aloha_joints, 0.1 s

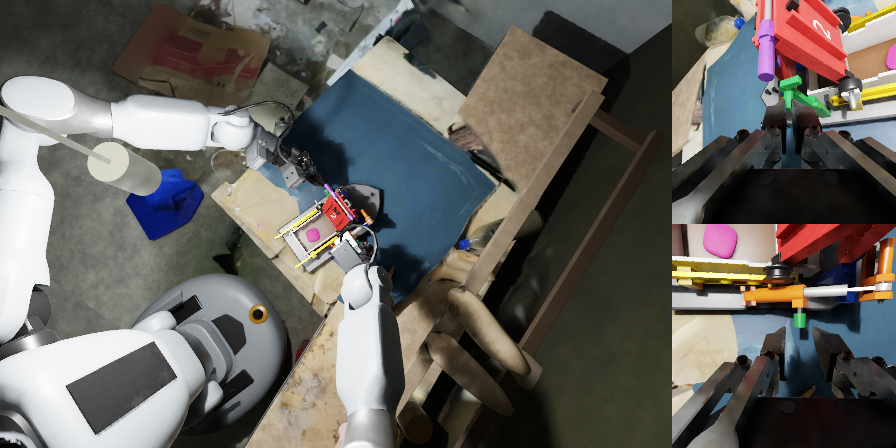R joints 42 74 -111 82 70 -19 -20, 552 -25 102, 21 27 -94, 98 -1 21, 27. L joints -18 -35 83 -79 -27 -23 20, 583 173 127, 39 -70 -60, -83 1 -56, 8. Camera 463 -40 1087, 8 11 -99, 81 -59 0
[-0.308, -0.619, 1.451, -1.382, -0.477, -0.406, 0.345, 0.08, 0.734, 1.285, -1.939, 1.440, 1.220, -0.333, -0.350, 0.28]

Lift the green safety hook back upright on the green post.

[-0.308, -0.636, 1.449, -1.357, -0.485, -0.413, 0.352, 0.06, 0.734, 1.285, -1.939, 1.440, 1.220, -0.333, -0.350, 0.27]
